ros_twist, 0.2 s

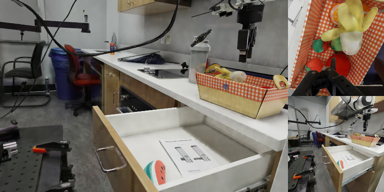R 792 28 166, 15 3 -99, 85 50 14, 68. Camera 227 -467 207, 36 89 -28, 93 -36 6

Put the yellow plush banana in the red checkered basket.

twist: {linear: {x: 0.001, y: -0.001, z: 0.016}, angular: {x: 0.00, y: 0.00, z: 0.00}}
gripper: {position: 0.067}
